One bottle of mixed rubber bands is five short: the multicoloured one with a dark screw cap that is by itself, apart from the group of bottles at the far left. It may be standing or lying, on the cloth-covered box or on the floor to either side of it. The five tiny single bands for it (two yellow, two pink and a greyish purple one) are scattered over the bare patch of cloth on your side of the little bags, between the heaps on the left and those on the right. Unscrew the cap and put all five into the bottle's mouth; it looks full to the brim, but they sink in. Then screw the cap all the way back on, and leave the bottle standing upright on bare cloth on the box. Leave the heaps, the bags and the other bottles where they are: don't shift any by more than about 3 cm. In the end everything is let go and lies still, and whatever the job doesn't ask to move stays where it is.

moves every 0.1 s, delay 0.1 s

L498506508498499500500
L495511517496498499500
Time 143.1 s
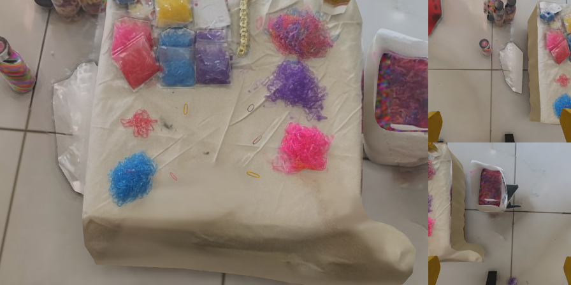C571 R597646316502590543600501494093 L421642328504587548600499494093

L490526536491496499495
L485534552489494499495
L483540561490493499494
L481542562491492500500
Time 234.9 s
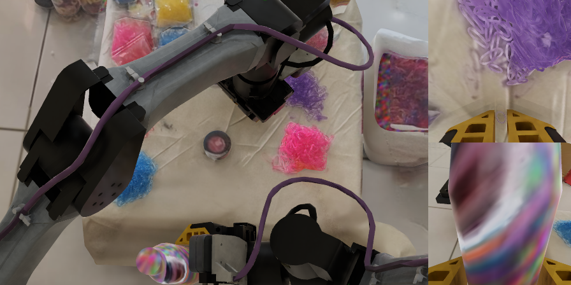C571 R488701275405532504501492600047 L514713334498600499566500425006

L484414461507516487496
L481414449508517486496
L484422445509518484496
L486433440507518484496
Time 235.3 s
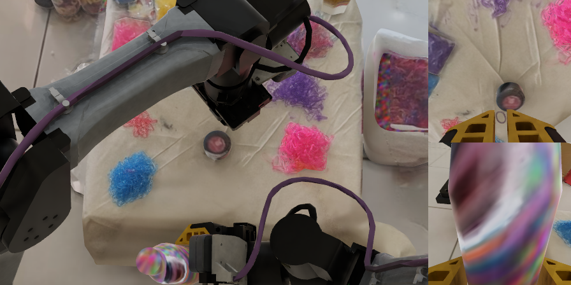C571 R488701275405532504501492600047 L505693324505600504559500419006

L486439440507518484496
L486440442507518484496
L483440441507518484496
L480442437506518485496
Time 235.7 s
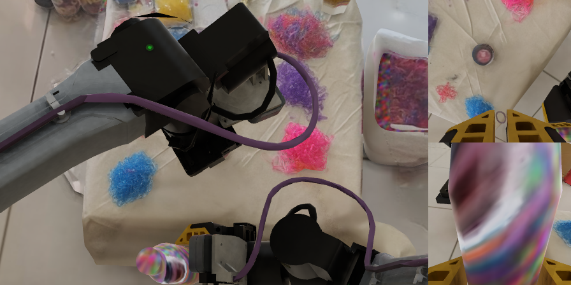C571 R488701275405532504501492600047 L499676307517598509546500411005

L475446434505517487496
L471461428502513491496
L467475424500509494496
L471496438499504497496
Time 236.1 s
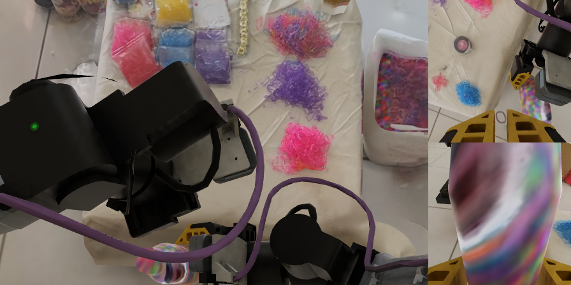C571 R488701275405532504501492600047 L492660287529595511532501405005

L476510457
L484513480500497498496
L491510491501497496496
L498500497502498493496
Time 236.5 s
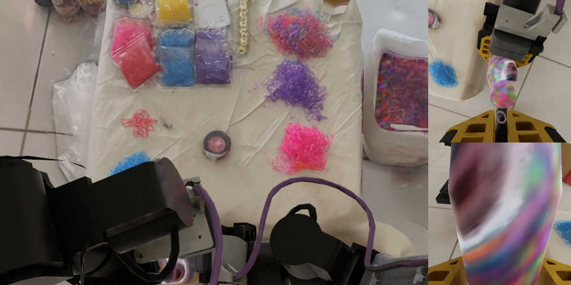C571 R488701275405532504501492600047 L483664273525597507529499404005

L502495498503499492496
L505491499503500491496
L505492499503501491496
L505492500503501491496
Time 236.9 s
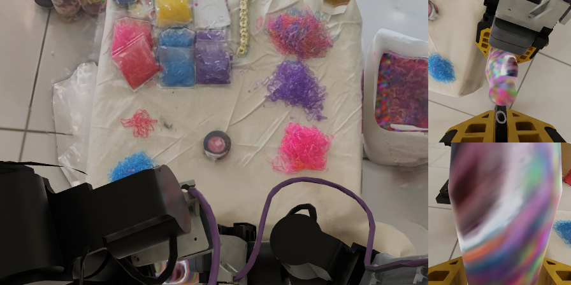C571 R488701275405532504501492600047 L482666273523597507531499405005

L505492499503501491496
L505492499503501491496
L504492499503501491496
L504492499503501491496
L504492499503501491496
L504492499503501491496
L504492499503501491496
L504492499503501493496
L504495500502501495496
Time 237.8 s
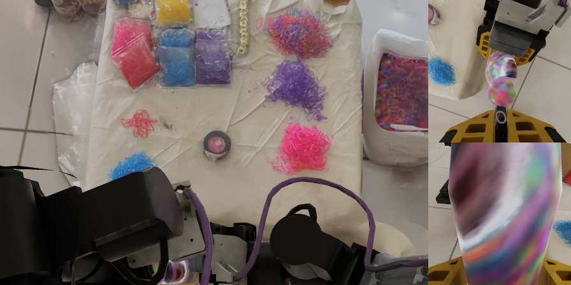C571 R488701275405532504501492600047 L482664272528596508530499405006

L503498501
L502500501
hold
hold
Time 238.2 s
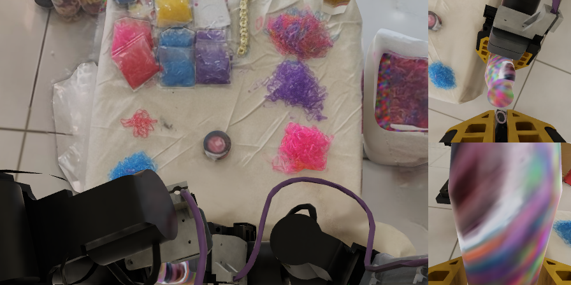C571 R488701275405532504501492600047 L483664272531595509530499405006

L501506501
L501512501
L501514501
L502511502
L503506502
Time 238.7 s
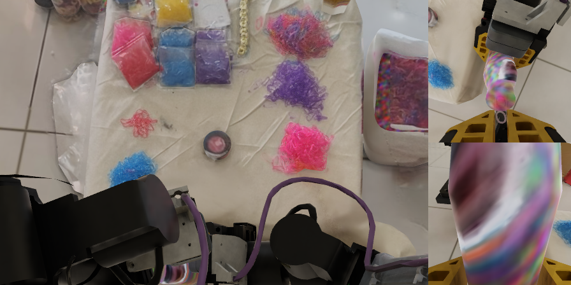C571 R488701275405532504501492600047 L482668272529595508530499405006

L503503502
L502500502
L502499501
L501499501500500499514
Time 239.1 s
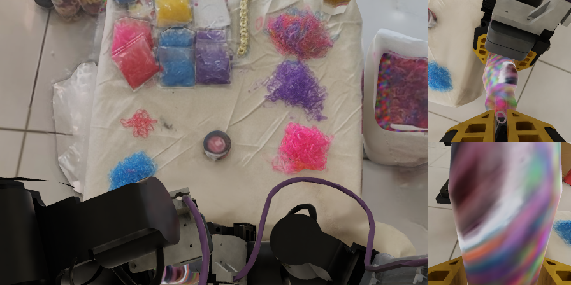C571 R488701275405532504501492600047 L483669272530595509530499405005

L500499501500500499510
L500499501500500499507
hold
hold
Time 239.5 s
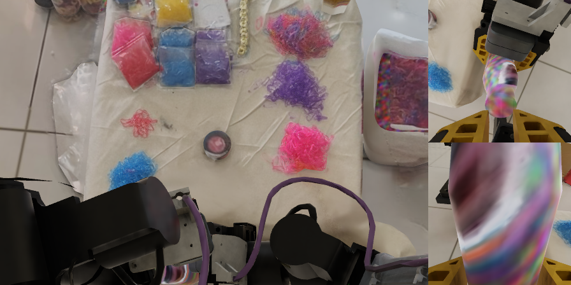C571 R488701275405532504501492600047 L483669272531595509530499405015

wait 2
L504498511500499500500
L506496522500497501500
L513492545499493502513
L522488562498491503513
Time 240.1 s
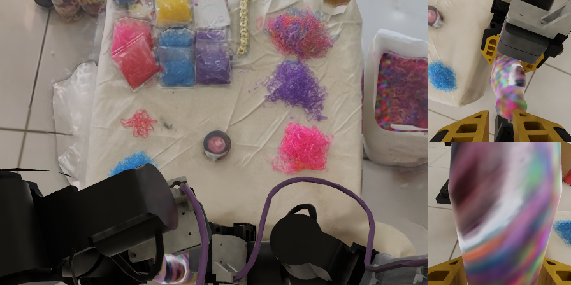C571 R488701275405532504501492600047 L483669277529595511534500406018

L527495570497490503517
L527506568496490503511
L526524559496490503516
L528535556496490502511
